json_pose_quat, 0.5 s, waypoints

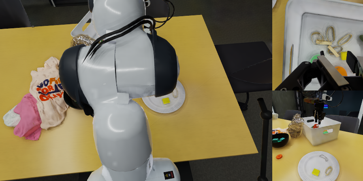R 641 -87 174, -1 10 -100, 47 88 8, 45. Camera -7 -8 820, 47 -9 -88, -19 -98 0
{"arm": {"position": [0.641, -0.087, 0.174], "rotation": [0.017, -0.243, -0.969, -0.045], "gripper": 0.045}}

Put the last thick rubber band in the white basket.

{"arm": {"position": [0.508, -0.186, 0.200], "rotation": [0.016, -0.159, -0.986, 0.055], "gripper": 0.038}}
